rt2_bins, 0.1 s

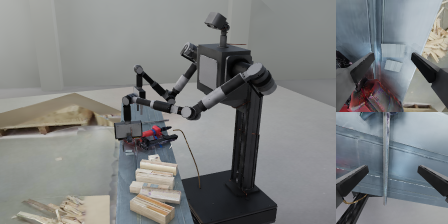R 403 -416 93, 3 1 -100, 0 -100 -1, 82. L 587 23 32, -1 0 -100, 99 -13 -2, 62. Camera 955 1676 872, -32 -88 -34, -94 34 0

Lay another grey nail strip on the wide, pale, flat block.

0 128 128 128 128 128 128 3 127 127 127 128 128 128 61
